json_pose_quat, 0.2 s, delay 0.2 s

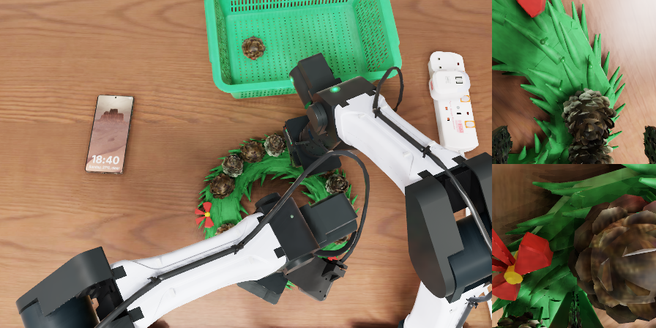R 324 -74 42, -3 21 -98, -94 -33 -4, 0. L 141 -24 90, 1 0 -100, -89 46 -1, 83. Camera 34 30 899, 32 -1 -95, 0 -100 1
{"right": {"position": [0.324, -0.074, 0.042], "rotation": [0.078, -0.811, 0.576, 0.071], "gripper": 0.000}, "left": {"position": [0.141, -0.024, 0.090], "rotation": [0.006, -0.519, 0.855, -0.003], "gripper": 0.083}}

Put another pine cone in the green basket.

{"right": {"position": [0.308, -0.088, 0.021], "rotation": [0.045, -0.812, 0.577, 0.075]}, "left": {"position": [0.137, -0.017, 0.069], "rotation": [0.001, -0.526, 0.850, 0.005], "gripper": 0.084}}
